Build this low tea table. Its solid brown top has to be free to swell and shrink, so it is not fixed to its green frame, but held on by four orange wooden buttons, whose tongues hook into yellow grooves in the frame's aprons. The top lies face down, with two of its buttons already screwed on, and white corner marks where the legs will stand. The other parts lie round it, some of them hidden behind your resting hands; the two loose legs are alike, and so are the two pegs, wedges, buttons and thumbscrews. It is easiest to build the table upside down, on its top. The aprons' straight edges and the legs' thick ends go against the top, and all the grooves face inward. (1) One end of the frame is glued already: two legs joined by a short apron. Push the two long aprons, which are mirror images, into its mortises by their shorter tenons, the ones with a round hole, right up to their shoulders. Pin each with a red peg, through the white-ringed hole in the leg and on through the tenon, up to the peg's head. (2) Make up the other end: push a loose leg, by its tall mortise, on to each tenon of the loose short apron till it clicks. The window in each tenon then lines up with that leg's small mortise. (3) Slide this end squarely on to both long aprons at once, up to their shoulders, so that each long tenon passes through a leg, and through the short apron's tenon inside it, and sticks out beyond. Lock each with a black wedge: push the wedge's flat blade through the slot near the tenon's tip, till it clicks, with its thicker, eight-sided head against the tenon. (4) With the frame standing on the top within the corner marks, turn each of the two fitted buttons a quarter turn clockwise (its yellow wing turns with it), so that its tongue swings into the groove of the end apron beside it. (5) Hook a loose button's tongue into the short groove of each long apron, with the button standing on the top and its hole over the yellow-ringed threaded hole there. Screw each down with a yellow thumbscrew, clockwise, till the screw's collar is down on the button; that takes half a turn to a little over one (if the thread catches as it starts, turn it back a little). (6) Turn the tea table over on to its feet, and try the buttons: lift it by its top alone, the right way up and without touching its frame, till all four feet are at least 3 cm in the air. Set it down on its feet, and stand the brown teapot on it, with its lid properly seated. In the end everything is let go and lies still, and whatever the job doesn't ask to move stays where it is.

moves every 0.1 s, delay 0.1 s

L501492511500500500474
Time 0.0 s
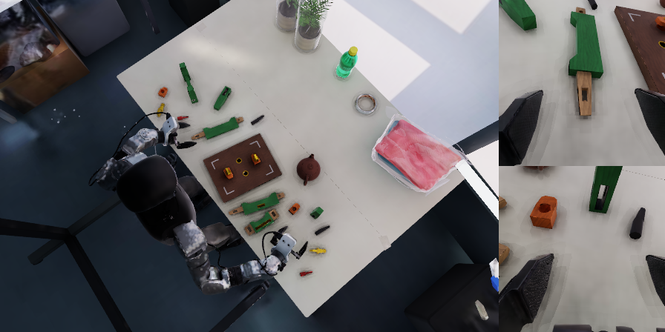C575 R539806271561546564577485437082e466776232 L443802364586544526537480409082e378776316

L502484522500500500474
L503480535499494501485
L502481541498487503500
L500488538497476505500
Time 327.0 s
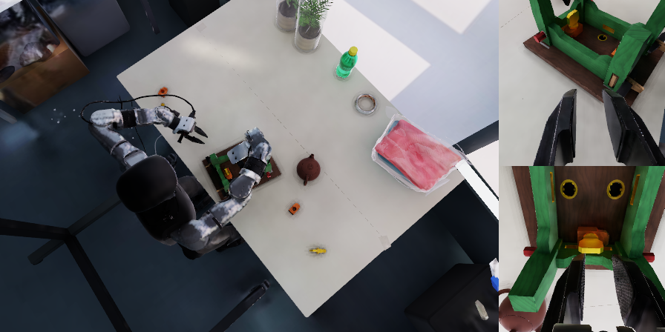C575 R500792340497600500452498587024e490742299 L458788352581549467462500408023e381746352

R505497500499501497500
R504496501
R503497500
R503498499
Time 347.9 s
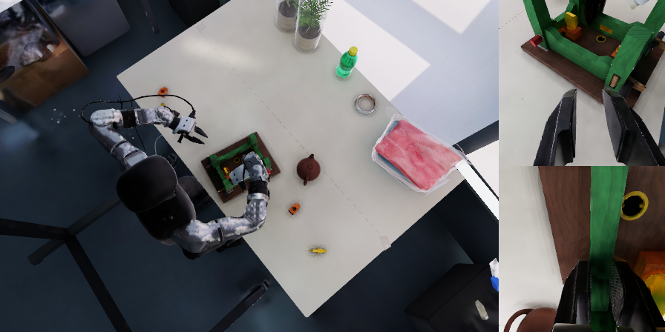C575 R504807327510599506451500587015e500749281 L458788352581549466462500408023e381746352

R500500500500500500507
hold
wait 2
R498485500501499500500
R496471499
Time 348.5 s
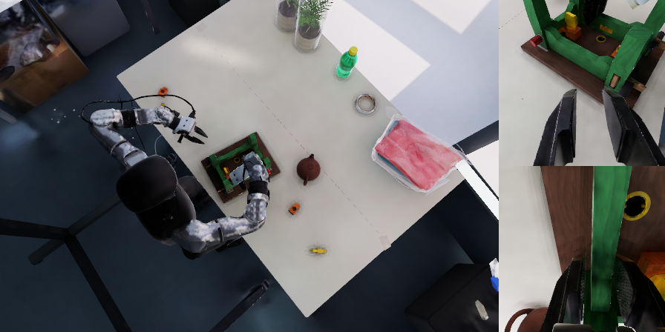C575 R504806327511599505451501587024e501748280 L458788352581549466462500408023e381746352

R489458499506487500500
R484455500511477500500
R479463500513466500500
R474472502513462500500
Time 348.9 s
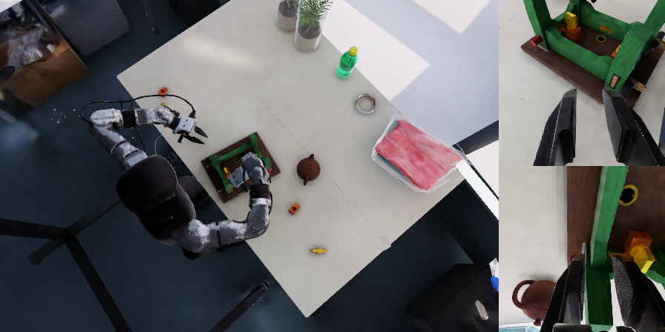C575 R503793326511598514438496578024e503742275 L458788352581549466462500408023e381746352

R474479501511460499500
R475482500509460498500
R474485499506460498500
R475486498504460497500
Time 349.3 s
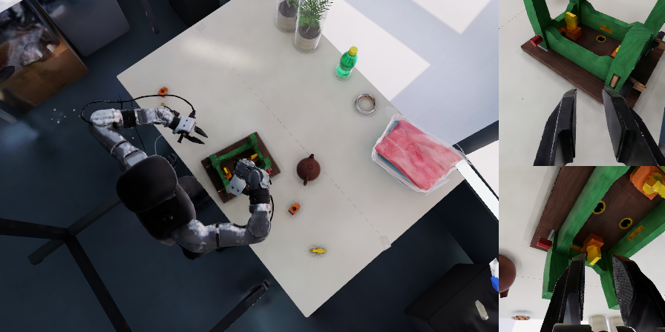C575 R494786326500596529409488540024e504738272 L458788352581549466462500408023e381746352

R475486498500460496500
R474486498497460495500
R476488496493463494500
R477492495490465492500
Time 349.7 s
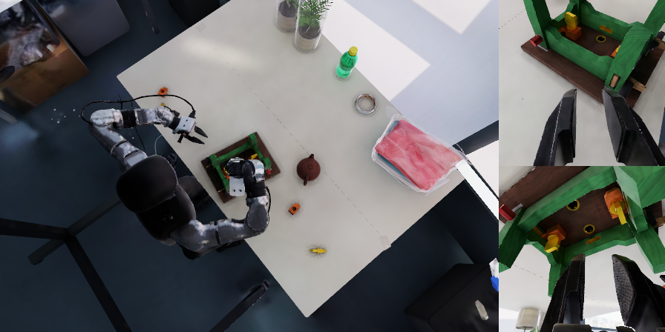C575 R484781326490596527401493491024e502736278 L458788352581549466462500408023e381746352

R481505496488470491500
R485518497487474490500
R495532498490485491500
R500538500494492494500
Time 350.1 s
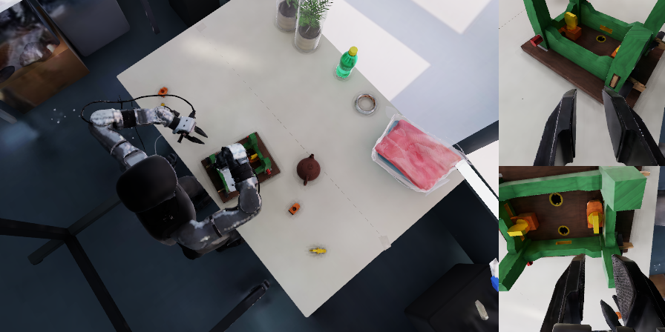C575 R476783326493599511410498456024e497732289 L458788352581549466462500408023e381746352

R502526501498498498500
R502511502e500502501
R501501502e500494499
hold
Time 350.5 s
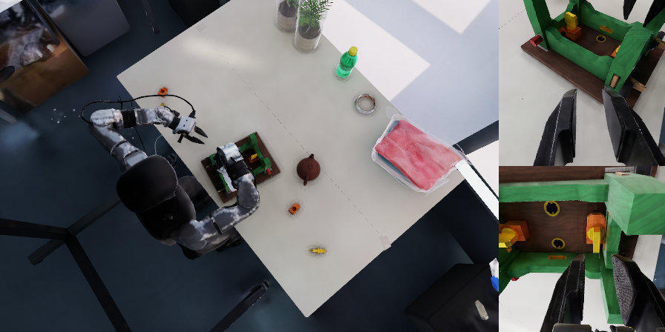C575 R476790326496600507412499452024e496736291 L458788352581549466462500408023e381746352

hold
hold
hold
R498507501500501500512
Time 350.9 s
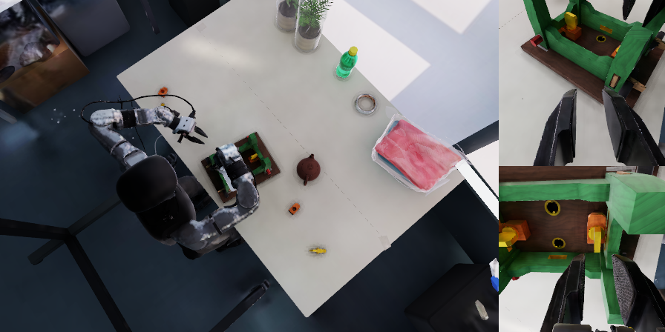C575 R476790326496600507412500452024e496736291 L458788352581549466462500408023e381746352

R497512502499502501512
R497511502499501501507
R498510502e499496501
R500510502e499492501
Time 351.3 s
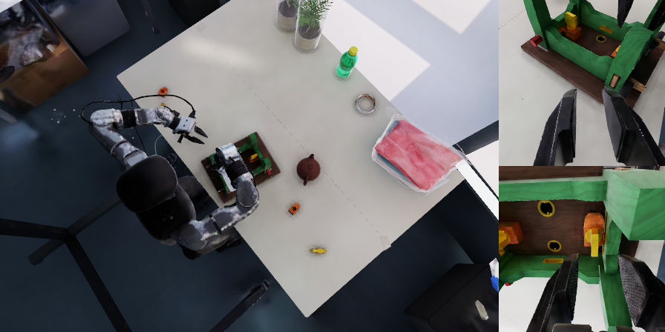C575 R475794326495600506412498452035e495737292 L458788352581549466462500408023e381746352

R500510501
R500510500
R500508500
R499508500
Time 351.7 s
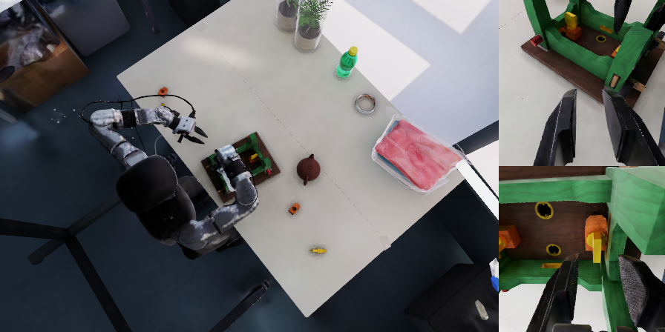C575 R475797327495600506412499453035e495736292 L458788352581549466462500408023e381746352

R499508501e498495502
R499506501e498494502
R500503500
R499502499
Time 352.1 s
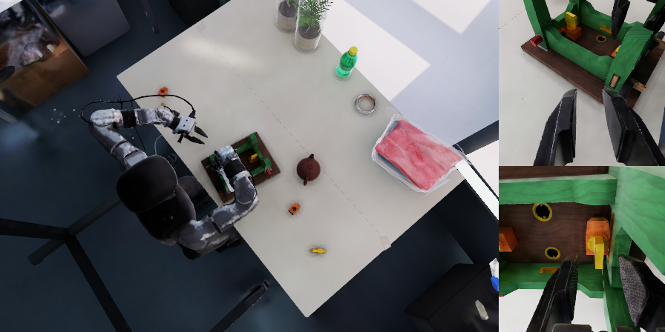C575 R475799327496600507412499453035e495735293 L458788352581549466462500408023e381746352

hold
hold
hold
R499500500500500500465
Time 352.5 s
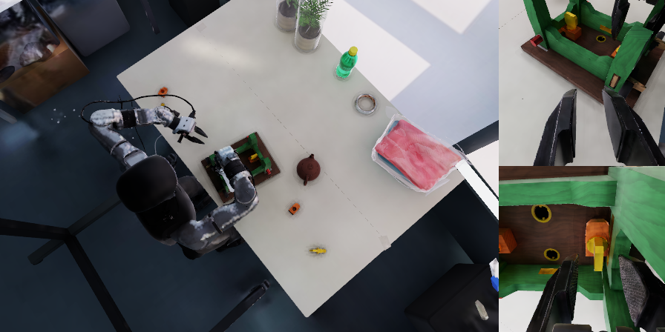C575 R475799327496600507412499453035e495735293 L458788352581549466462500408023e381746352

R499500500500500500465
R499499500500500500480
R500499500500500500494
R499499500500500500494
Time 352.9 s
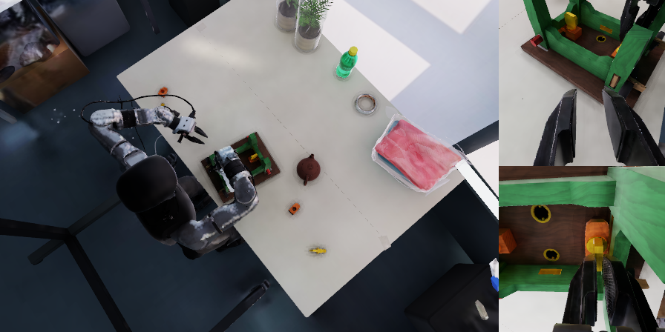C575 R475799327496600507412499453007e495735293 L458788352581549466462500408023e381746352

R500499500500500500494
hold
hold
hold
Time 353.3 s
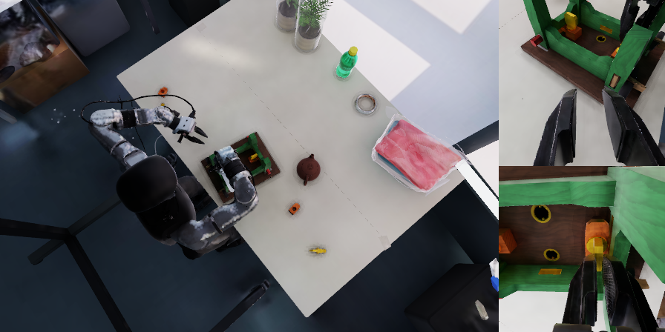C575 R475799327496600507412499453007e495735293 L458788352581549466462500408023e381746352

hold
R500500500500518500494
R500500501500536500494
R500500500500549501494
R501500500500553501494
R501500500500554501494
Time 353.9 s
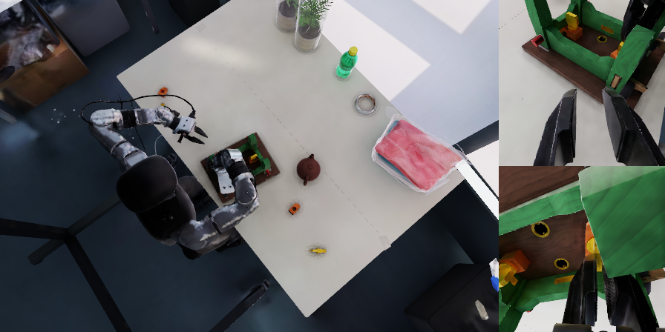C575 R475799327499600508401500489007e496736291 L458788352581549466462500408023e381746352

R501500500499554501494
R501500500499554501494
R501500500499554501494e505515493
R501500499500553501494e503515496
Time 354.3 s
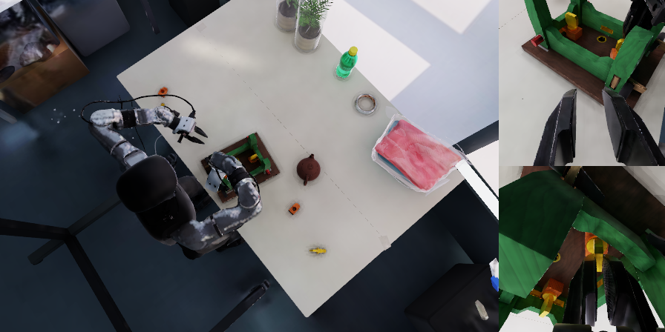C575 R475799327504600507414500550007e498737289 L458788352581549466462500408023e381746352

R501499500500553500494
R500500500500535500494
R500499500500517500494
R500500500500505500494
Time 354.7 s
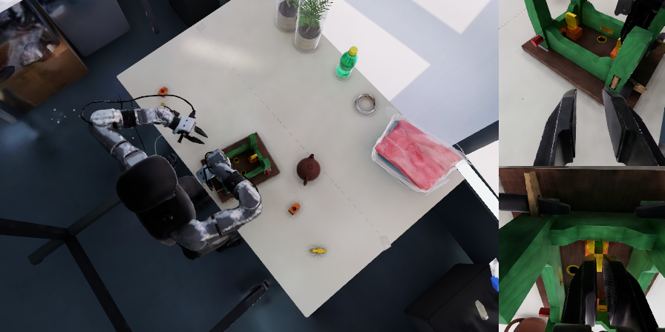C575 R475799326507600504450500587007e498741288 L458788352581549466462500408023e381746352

hold
hold
hold
hold
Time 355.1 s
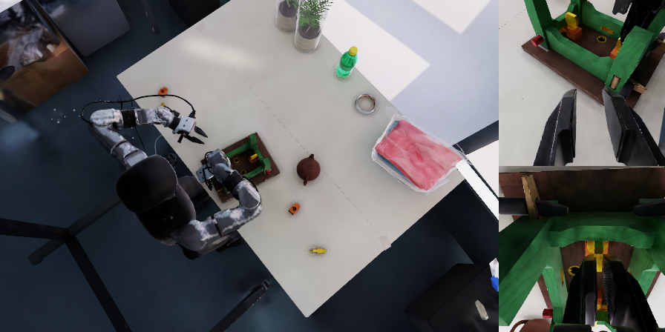C575 R475799326507600504452500588007e498741288 L458788352581549466462500408023e381746352

hold
hold
R500500500500499501514
R500500500500499501514
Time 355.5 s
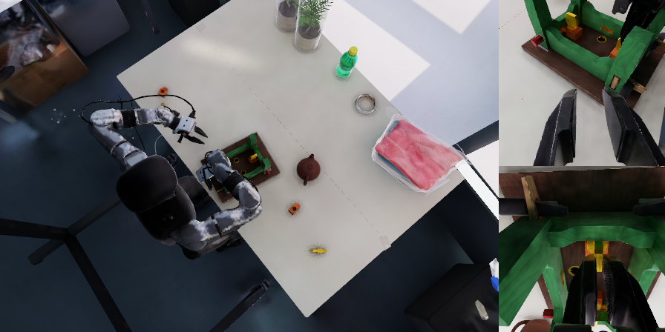C575 R475799326507600504453500588008e498741288 L458788352581549466462500408023e381746352

R500500499500500500510
hold
hold
hold
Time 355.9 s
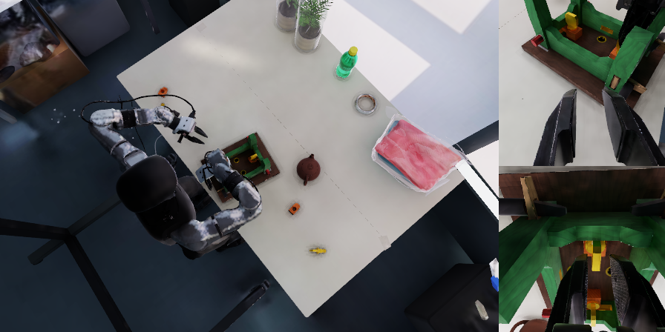C575 R475799327506600504453499588020e498741288 L458788352581549466462500408023e381746352

hold
R500487499500500501500
R499473498
R500461498504508512500
R500459497507514521500
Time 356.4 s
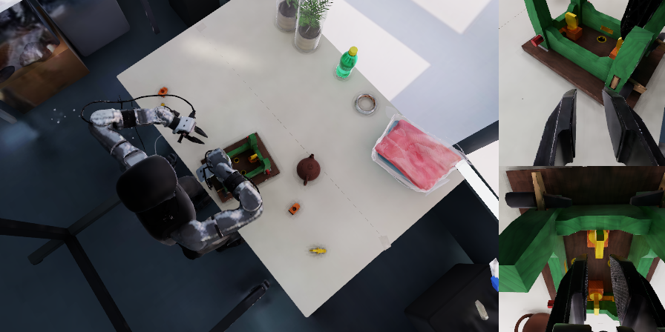C575 R476794326505600505455498589020e499739285 L458788352581549466462500408023e381746352

R506465495510520527500e514489457
R507472495512520529500e510494455
R511480493512523529500
R512484493512523528500
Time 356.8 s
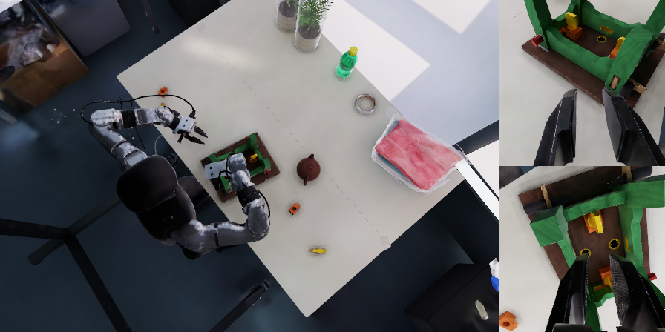C575 R481783323479596518483479596020e503736271 L458788352581549466462500408023e381746352

R516486492512525525500
R520488492512527524500
R521491491512528523500
R522492491512529522500
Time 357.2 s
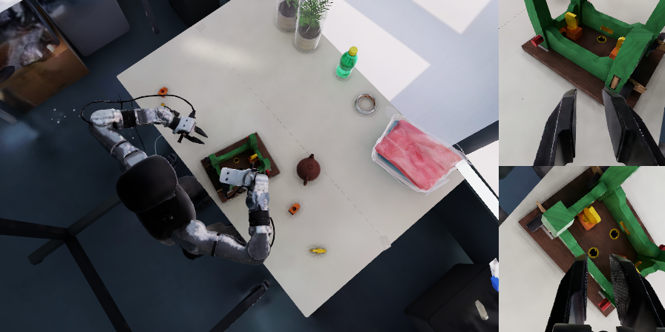C575 R488781318461584539524469592020e503738254 L458788352581549466462500408023e381746352

R523492489511531520500
R525493488510532519500
R526495487508533518500
R525496486508533517500
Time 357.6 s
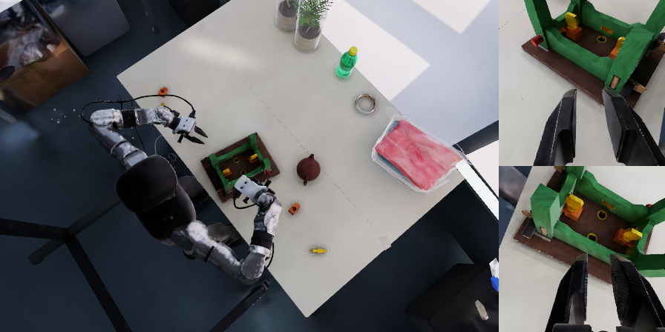C575 R496781312464570562564471571020e498737242 L458788352581549466462500408023e381746352

R527498484506535516500
R527500482505535515500
R525502480503535514500
R526504478501536514500
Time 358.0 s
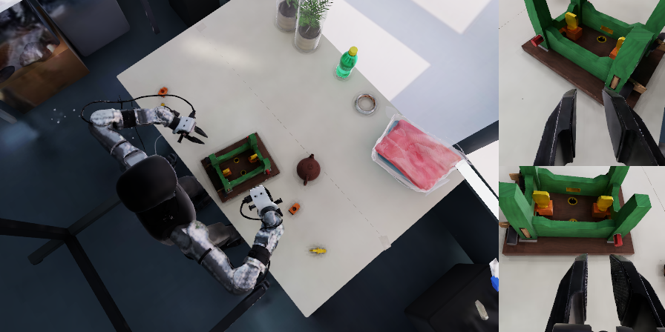C575 R507782306483562577592482535020e492733235 L458788352581549466462500408023e381746352

R526506476499537513500
R526510473497538513500
R526513471495538512500
R525515471493538512500
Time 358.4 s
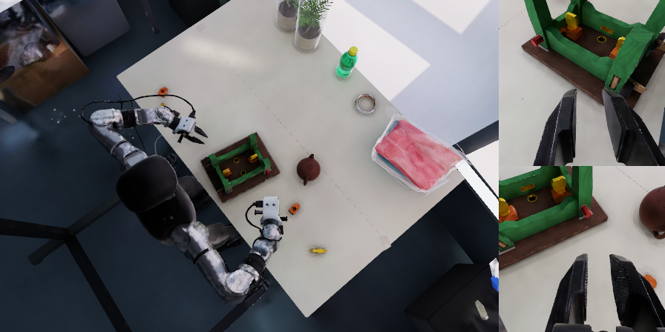C575 R516784297510562578600494492020e488729232 L458788352581549466462500408023e381746352

R526520471491538511500
R525525471489537511500
R525532479489533509500
R525537486488530508500
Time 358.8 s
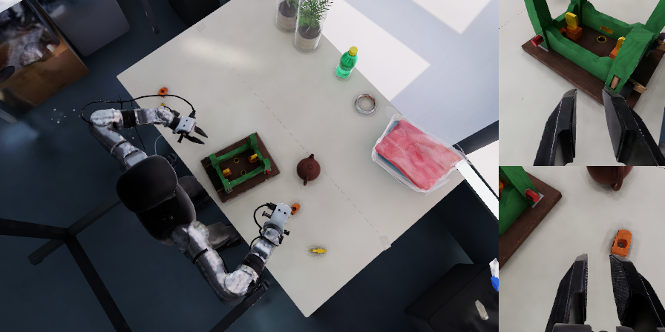C575 R525790289533572561587502451020e488729232 L458788352581549466462500408023e381746352

R523537495491521505500
R521533501493514503500e515536512
R514521499496508501500e507526506
R511505498498504498500
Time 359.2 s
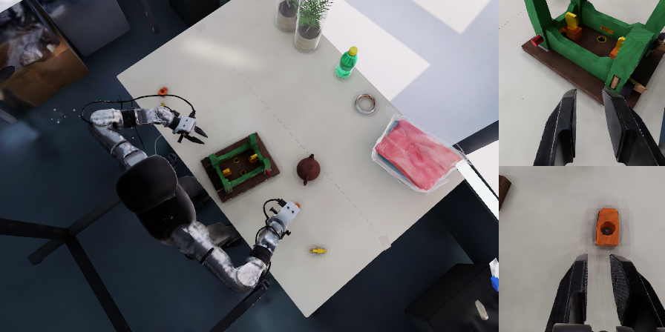C575 R530804289538581545574503433020e494739236 L458788352581549466462500408023e381746352

R511492499500502496500
R505497499
R504498498
R503498499
